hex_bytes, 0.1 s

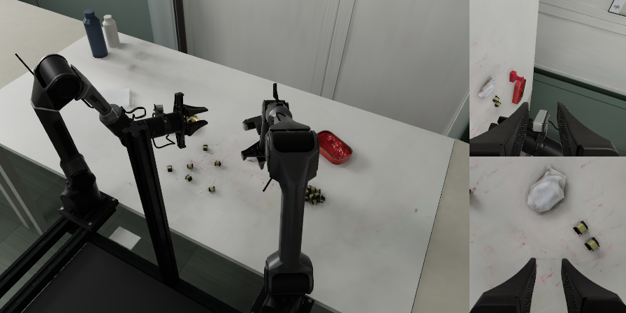R 99 867 803, -2 99 12, 94 -2 35, 30. L -91 759 885, 84 18 52, 2 -96 29, 33. Camera 925, 0 72 69, 100 0 0

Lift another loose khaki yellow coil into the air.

8427577F38338175EEAD2800800800800800800A90
